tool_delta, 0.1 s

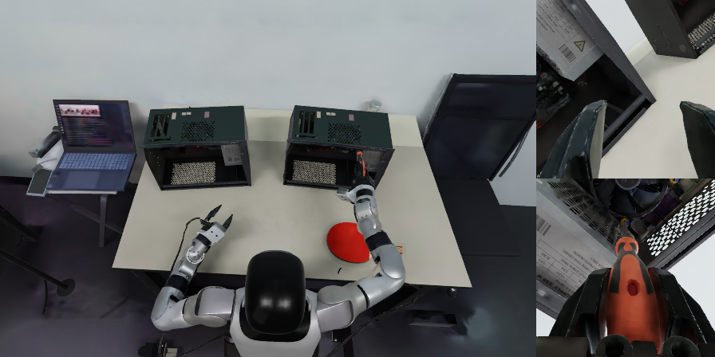R 310 810 613, 8 3 100, -68 -73 7, 22. L -135 923 500, 52 0 86, 70 57 -43, 45. Camera 1047, 1 82 57, 100 -1 0

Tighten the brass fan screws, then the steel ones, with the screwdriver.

R496499500500499535478 L500500500500500500501
